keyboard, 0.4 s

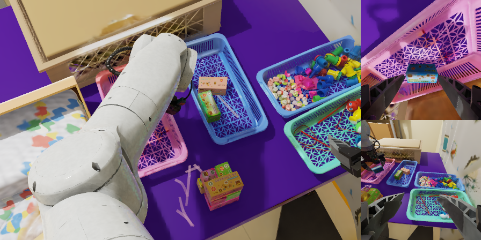R 308 696 316, -38 58 72, 88 -1 47, 79. L -120 834 417, -34 94 6, -17 0 -99, 72. Camera 869, -1 90 44, 100 1 0

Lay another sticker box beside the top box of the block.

L> a1 f4 x11
